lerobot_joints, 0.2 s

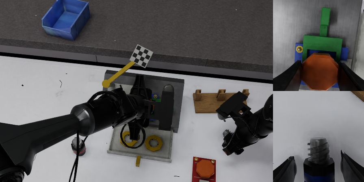R joints 1 120 -79 15 45 -56, 422 -245 19, 17 19 -97, 77 -64 0, 56. L joints -40 121 -86 22 26 32, 442 3 88, 58 -20 -79, -81 -5 -58, 44. Camera 18 -46 758, 57 10 -81, 18 -98 0
{"right_j1.pos": 0.9, "right_j2.pos": 119.7, "right_j3.pos": -78.9, "right_j4.pos": 15.5, "right_j5.pos": 44.8, "right_j6.pos": -56.3, "right_grip.pos": 56, "left_j1.pos": -39.7, "left_j2.pos": 120.8, "left_j3.pos": -86.4, "left_j4.pos": 21.8, "left_j5.pos": 26.3, "left_j6.pos": 31.8, "left_grip.pos": 44}

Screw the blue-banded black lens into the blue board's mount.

{"right_j1.pos": 0.9, "right_j2.pos": 119.7, "right_j3.pos": -78.9, "right_j4.pos": 15.5, "right_j5.pos": 44.8, "right_j6.pos": -56.3, "right_grip.pos": 56, "left_j1.pos": -40.8, "left_j2.pos": 119.2, "left_j3.pos": -85.5, "left_j4.pos": 22.8, "left_j5.pos": 28.2, "left_j6.pos": 30.0, "left_grip.pos": 0}
